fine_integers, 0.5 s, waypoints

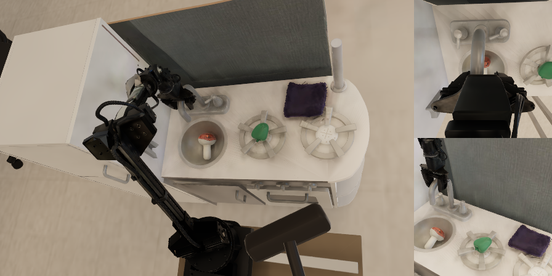R 340 149 152, 0 1 -100, -1 -100 -1, 39. Camera 3 -244 845, 30 39 -87, 13 -92 -37
33981,14856,15176,-31336,92,28,3911

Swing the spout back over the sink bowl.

33770,14416,15240,-31375,165,161,3974
